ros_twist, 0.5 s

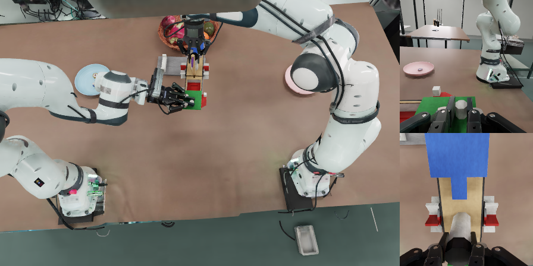R 422 -36 297, -37 4 -93, -12 -99 0, 31. L 235 -10 280, -16 -94 -31, -99 13 11, 16. Camera -203 -15 1121, 34 -2 -94, -8 -100 -1

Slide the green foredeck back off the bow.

right_twist: {linear: {x: 0.001, y: 0.000, z: -0.001}, angular: {x: 0.00, y: 0.00, z: 0.00}}
right_gripper: {position: 0.000}
left_twist: {linear: {x: 0.077, y: -0.009, z: -0.009}, angular: {x: 0.00, y: 0.00, z: 0.00}}
left_gripper: {position: 0.000}
